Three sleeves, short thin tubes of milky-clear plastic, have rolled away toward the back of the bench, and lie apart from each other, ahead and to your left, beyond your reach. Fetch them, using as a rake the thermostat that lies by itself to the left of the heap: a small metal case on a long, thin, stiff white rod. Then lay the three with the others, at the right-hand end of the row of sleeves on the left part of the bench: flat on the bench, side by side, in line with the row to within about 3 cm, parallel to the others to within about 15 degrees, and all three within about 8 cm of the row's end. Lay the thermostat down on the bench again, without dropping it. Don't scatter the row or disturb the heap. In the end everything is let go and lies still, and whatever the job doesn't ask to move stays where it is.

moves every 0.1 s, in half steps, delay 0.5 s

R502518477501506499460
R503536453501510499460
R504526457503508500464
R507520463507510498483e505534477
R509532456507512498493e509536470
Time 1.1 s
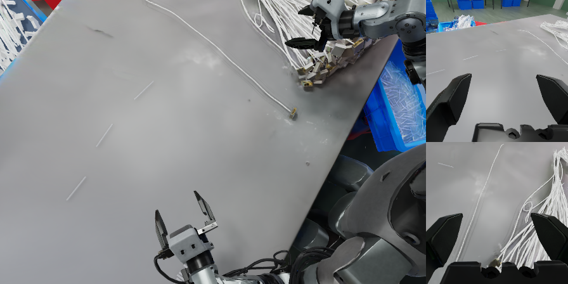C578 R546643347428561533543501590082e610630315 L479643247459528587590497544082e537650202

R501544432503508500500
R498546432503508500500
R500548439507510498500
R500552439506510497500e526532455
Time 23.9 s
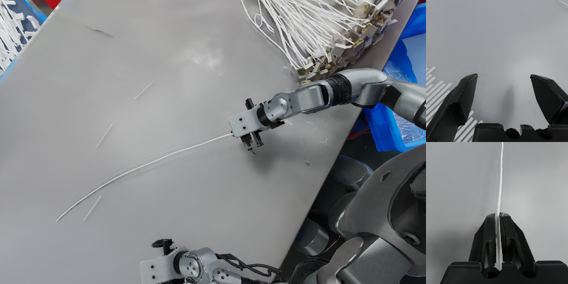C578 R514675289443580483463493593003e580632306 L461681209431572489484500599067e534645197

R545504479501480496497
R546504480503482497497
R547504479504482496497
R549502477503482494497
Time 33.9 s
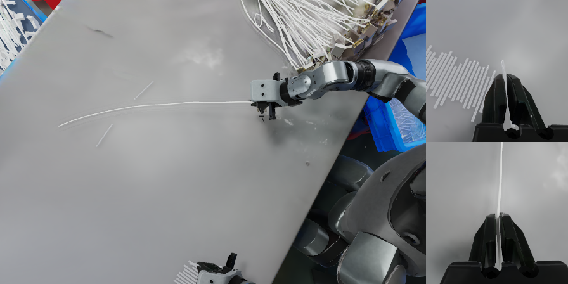C578 R525675312441580507497490599003e592634311 L490678208430567524530496595004e562636179

L507506496
L508506494
L508506494
L507506496
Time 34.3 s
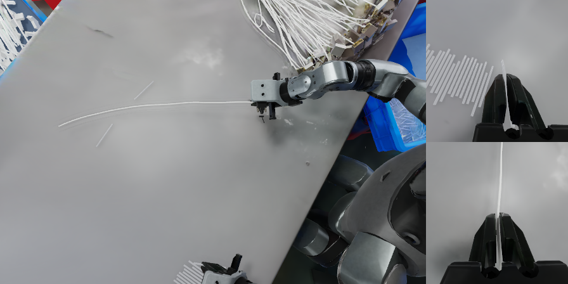C578 R525675312441580507497490599003e592634311 L492677208430566526532497595004e564635179

L504504498
L503504500
L504504501
hold
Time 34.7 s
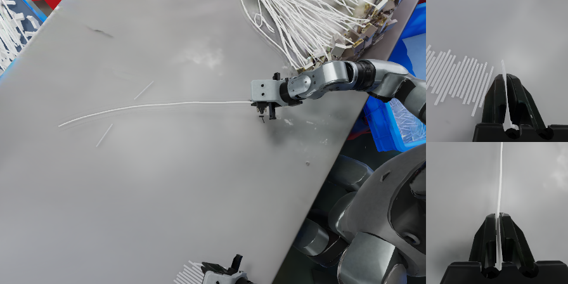C578 R525675312441580507497490599003e592634311 L492677208430566526532497595004e565635179

hold
hold
hold
R502500489501504499497
R506502479501508496498
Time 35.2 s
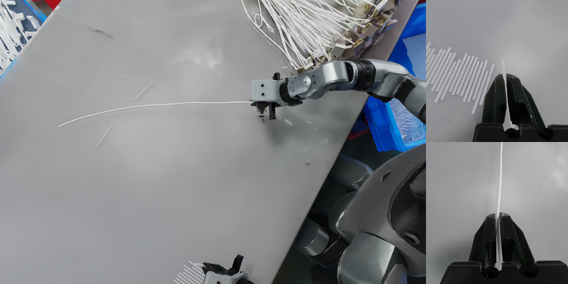C578 R525675312441580507497490599003e592635311 L493678208430567526532497595004e565634179

R506504479500506486497 L496506499499508499497
R508506494501504479498 L493512499496518496497
R510508498501502482497 L490522496491528492497
R510510493498502487497 L487526496491534489497
R515508473498500493497e496502496 L486530495491538489497
R519508457498500493497e497512489 L486530495491538489497
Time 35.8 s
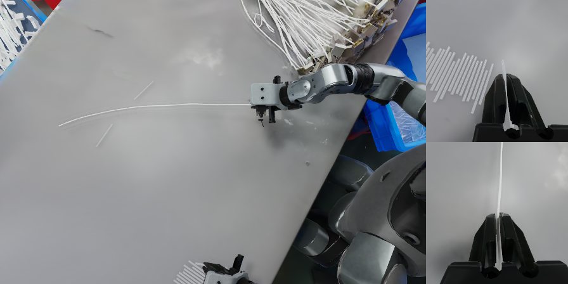C578 R525675309443581509500489599003e590636309 L493678208431567527533497594004e564634178

R524506454498492493497 L489538495493536490497
R528506458500484492497 L489542495491532492497
R533504476501478493497 L493540493494518495497
R535506483500474494497e528474532 L497536494497508497497
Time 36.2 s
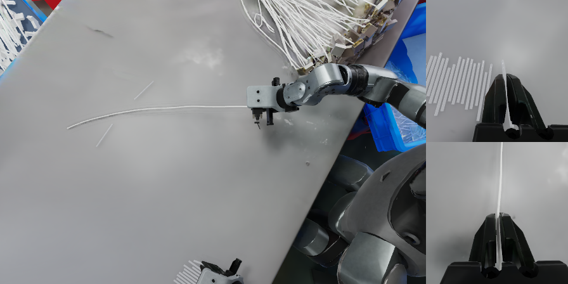C578 R526675308448585510500488599003e587635308 L491682208441572536551499586004e558632177

R538506483500472494497e531464537 L498526496
R535508475497472494497 L498518496
R534510469496472493497 L497508497
R536508479500474494497 L499504499
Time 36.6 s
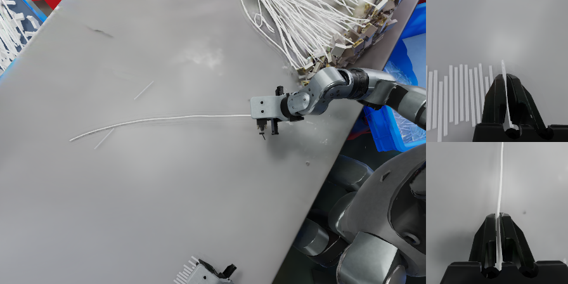C578 R529674302450586508493487599003e588635309 L489688208452576543567500574004e552632178

R536504485501474496497 L499502499499500499514
R536504485501476496497e526470519 L499502499499500499506
R539504485501478496497e527472518
R542506482501478496497
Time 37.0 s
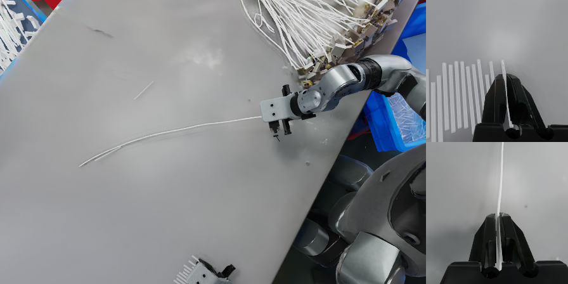C578 R535675300452587501478487597003e593630314 L489692207452576544568500574004e550633179

R546508475500478494497 L497490497
R545506479501480496497 L499478499
R547506479501482496498 L485460508503490503540
R550506479501482496498 L464442515507480510540
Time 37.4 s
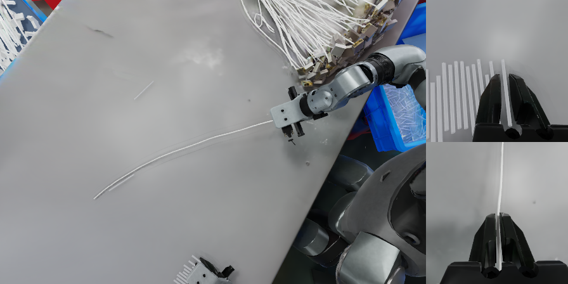C578 R541674300453588497465484592003e598626317 L489692208453576544568500573009e550633179

R547504479501484496497 L443444529510470515540
R543504478501486496498 L435454534509464517525
R535506481501492496498 L430462536509460517513
R529506486503494497498 L437468532509458514500
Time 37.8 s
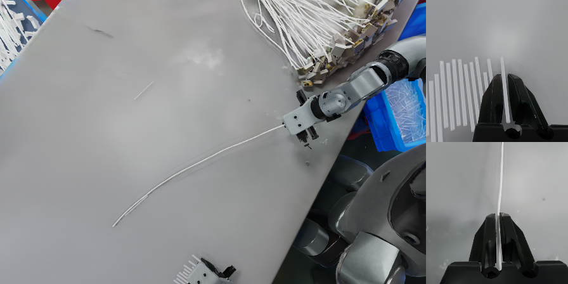C578 R548675296455589492454485587003e602623318 L490691207455578543568500573015e550633179

R522506494503498494498 L441472530507458513500e477550545
R520506497503498494498 L447476530507458510500e475550550
R504508501499502499498 L461484527504458504500
R490506507493506504498 L471486522501456501500
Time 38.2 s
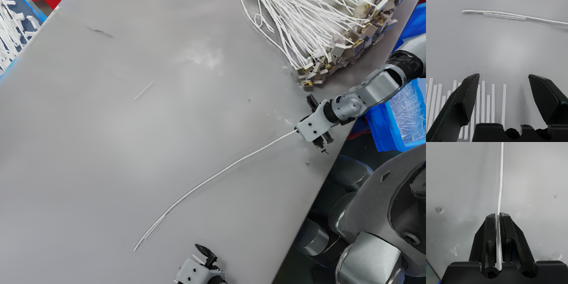C578 R555674292457589489445484582003e606622319 L480684213441572536552501585065e547636182

R471504519493514507498 L487494523501460496500
R460502525495518509498 L494496521500468494500
R460500525495520506498 L501500520498476493500
R471498519496514504498 L500498514498486496500
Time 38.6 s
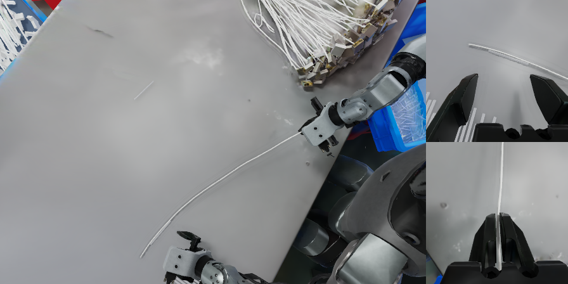C578 R557674292457590489444483581003e607622319 L470680219429567522529500596065e543644190

R487500523499520501498 L503500514500488497500
R498502526499526501498 L502500516501490499500
R504502525499530499498 L499498518503490497500
R503502517499520499498 L499496516501494499500
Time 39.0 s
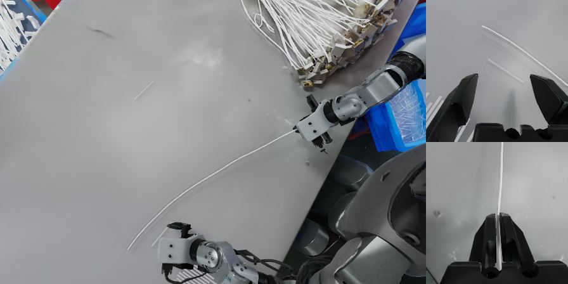C578 R551675294452587489451484586003e607623318 L468680222428569505507500600065e540649198

R505502515499518499498 L500496514
R506504517499518499498 L499496513
R506504520499522499498 L498494514
R506504520499522499498 L498494514
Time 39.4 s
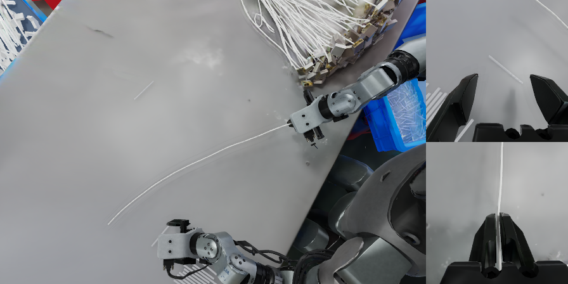C578 R550674298450586496463483591003e607624318 L469681223430571498499501600065e539651202

R505504515499520499498e503498500 L498494514
R505504510499512499498e501496501 L498496511
R504504504499506499498 L499496507
R507506501 L499498504
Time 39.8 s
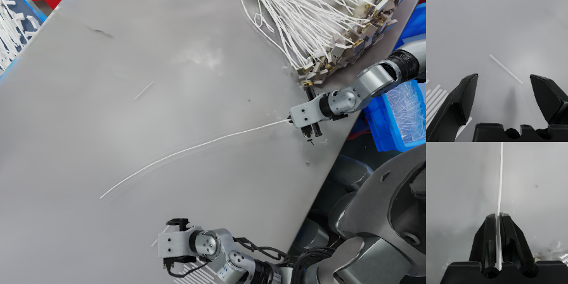C578 R550674301449586501472483594003e608625318 L469681223430572496497502600065e538652203

R507506501
R507506501
R506506500
R504506501
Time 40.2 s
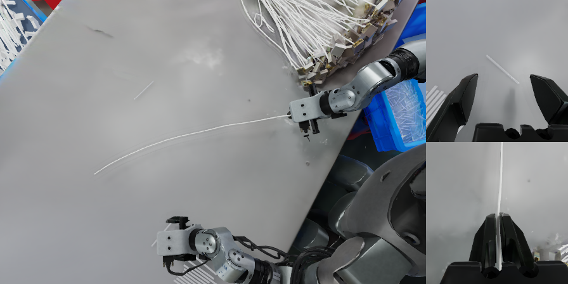C578 R550674303449586504479483596003e608625318 L469681224430572498498501600065e538652203

R503504500
hold
hold
hold
